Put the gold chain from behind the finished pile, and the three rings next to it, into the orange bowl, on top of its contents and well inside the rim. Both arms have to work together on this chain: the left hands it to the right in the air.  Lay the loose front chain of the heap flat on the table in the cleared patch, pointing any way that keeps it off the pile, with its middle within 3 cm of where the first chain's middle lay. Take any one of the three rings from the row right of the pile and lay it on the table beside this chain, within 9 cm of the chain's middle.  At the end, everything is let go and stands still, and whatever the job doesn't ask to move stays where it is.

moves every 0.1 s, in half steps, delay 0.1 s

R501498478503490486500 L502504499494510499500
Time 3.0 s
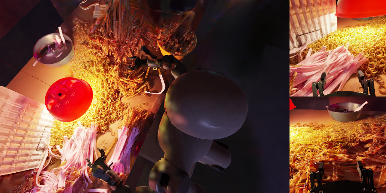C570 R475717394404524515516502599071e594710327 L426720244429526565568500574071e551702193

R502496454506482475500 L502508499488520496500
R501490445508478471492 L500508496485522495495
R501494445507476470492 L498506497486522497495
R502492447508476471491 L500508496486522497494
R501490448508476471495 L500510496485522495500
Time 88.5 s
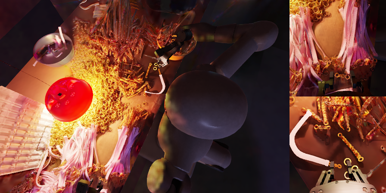C570 R525721389450584480443485581026e621626370 L438712210513582556598499479035e499623157

R456530452500486504500
R454532453500488504500
R458538455500490504500
R459540457499490506500
R477524474499494503500
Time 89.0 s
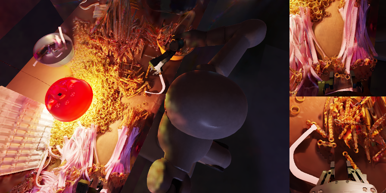C570 R515730378449582475435482574025e615631377 L438712210513582556598499479035e499623157

R480522479
R476528480499498503500
R476530473
R487518487
R490514492
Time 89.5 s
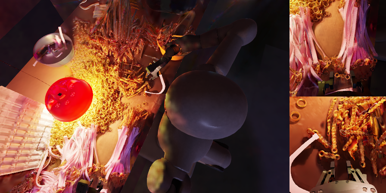C570 R510735373448581474434481573025e610635381 L438712210513582556598499479035e499623157

R489516493500498500500
R489518490
R490514492498500501500
R491512494
R491512494
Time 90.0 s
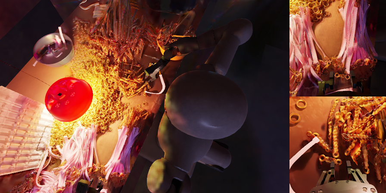C570 R508738371448581473434482573025e607637383 L438712210513582556598499479035e499623157

R490512492
R491512494
R496506498
hold
hold
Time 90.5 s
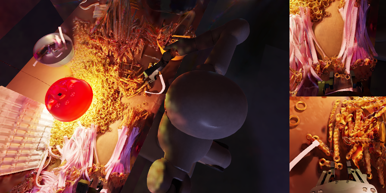C570 R506740370448581472434482573025e605639385 L438712210513582556598499479035e499623157

hold
R489508490501502502500
R478514480
R476516468498502501500
R474514469
R477518470
R476524473498502501500
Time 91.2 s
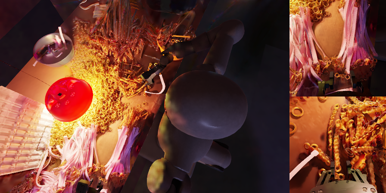C570 R500744364446580474436481574025e601642387 L438712210513582556598499479035e499623157

R482526478
R486528485
R489524490
R490520492
R494514494
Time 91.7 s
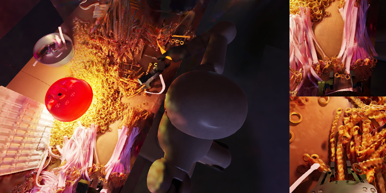C570 R496750360445580474437481575025e596647389 L438712210513582556598499479035e499623157

R495510496
R497506499500500500481
R497502499500500500481
R500500500500500500490
R499500498500500500493
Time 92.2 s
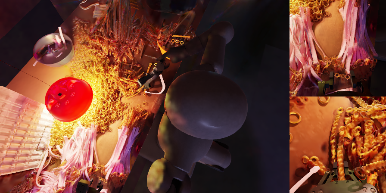C570 R496751360445580474437481575014e595647389 L438712210513582556598499479035e499623157

R500500500500500500493
R500500500500500500493
R505484504
R511468510
R525452518
R537444517
R522464512
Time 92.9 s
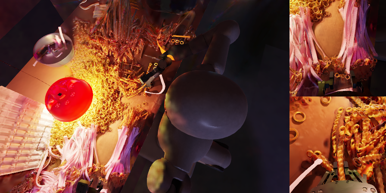C570 R501745361446580474436482575014e599644388 L438712210513582556598499479035e499623157

R502484508
R496494500
R496494500
R496496500
R497496502
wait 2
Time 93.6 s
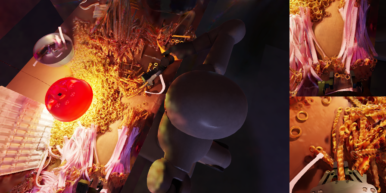C570 R502742363446580474437481575014e603641386 L438712210513582556598499479035e499623157

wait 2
R495478480
R486458459500498500490
R479452447500494500490
R478456445500494500490
R472464440499492498490
R469472435497492499490
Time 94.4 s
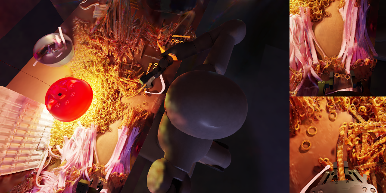C570 R498732351448581472434482573014e601642386 L438712210513582556598499479035e499623157

R465482432497490499490
R466490434498488497490
R462494432496488498490
R461496433496488498490
R463500436498488497490
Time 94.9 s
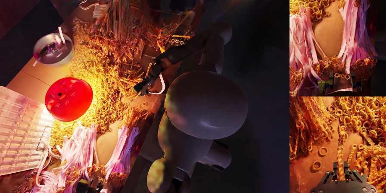C570 R489730334453581466427485566014e588649390 L438712210513582556598499479035e499623157

R463500436498488497490
R462500434495488496490
R460498435495488496490e430550496
R463500436498488497490e431550491
R465504432495488496490
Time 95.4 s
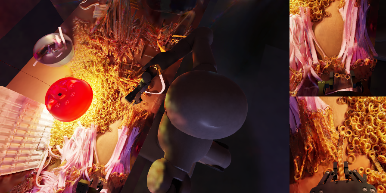C570 R479729319459582459420489559014e570659391 L438712210513582556598499479035e499623157

R465502432495488496490
R463500436498488497490
R466500434497488495490
R466502434497488495490
R465502435497488495490
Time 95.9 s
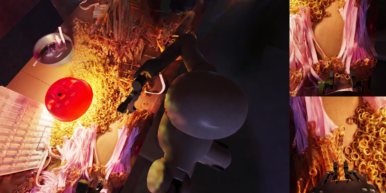C570 R470730302467582453414494550014e552666386 L438712210513582556598499479035e499623157

R465502435498488497490
R466504437498488497490
R467506436500488496490
R466508437500490496490
R466510437498490497490
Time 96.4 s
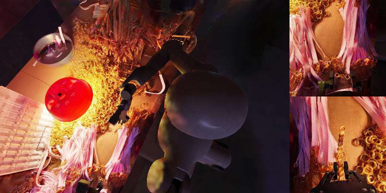C570 R462730288474582448409497542014e536669378 L438712210513582556598499479035e499623157

R465518439498490497490
R467522438498488497490
R468526440499490498490
R467530443502490499490
R470538443501490497490
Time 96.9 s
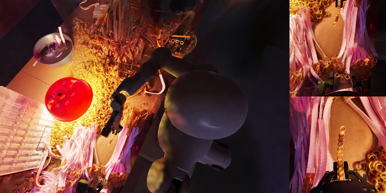C570 R452736271481581445405500533014e521671365 L438712210513582556598499479035e499623157

R470538448500492500490e466522441
R484526470e484520463
R492526472498498497490
R488530472499496498490
R489532471
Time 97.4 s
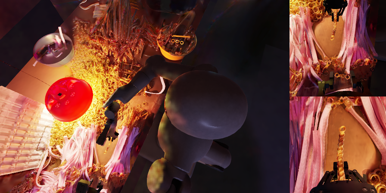C570 R446743263483581444404500528014e515674355 L438712210513582556598499479035e499623157

R494524478
R498522485501498497490
R501522490
R502522492
R503518493
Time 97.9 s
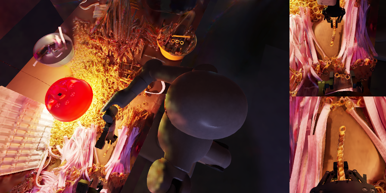C570 R444747260484581444404500527014e512675350 L438712210513582556598499479035e499623157

R503516493
R504518495
R504516495
R504512495
R504510495
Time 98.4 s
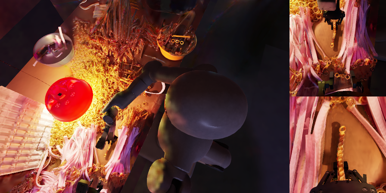C570 R444750259485581444404500527014e512676349 L438712210513582556598499479035e499623157

R505508497500498500515
R503506498500498500515
R503504498500500500512
R503504498
R503504498
